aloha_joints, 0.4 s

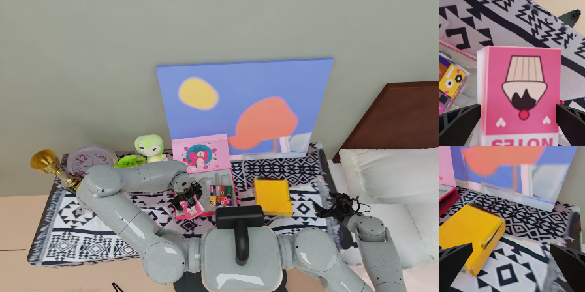R joints 4 51 -30 -122 49 7 34, 257 -408 220, 76 32 -57, 39 -92 1, 89. L joints 148 44 -120 -119 -10 -5 -48, 290 194 149, -11 -8 -99, -51 86 -1, 85. Camera -132 46 1303, 54 0 -84, -4 -100 -2
[2.583, 0.768, -2.090, -2.070, -0.174, -0.091, -0.843, 0.95, 0.073, 0.895, -0.529, -2.126, 0.863, 0.117, 0.594, 1.00]

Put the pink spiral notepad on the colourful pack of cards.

[2.801, 1.188, -2.303, -1.778, -0.130, -0.306, -0.834, 0.80, 0.073, 0.895, -0.529, -2.126, 0.863, 0.117, 0.594, 0.99]
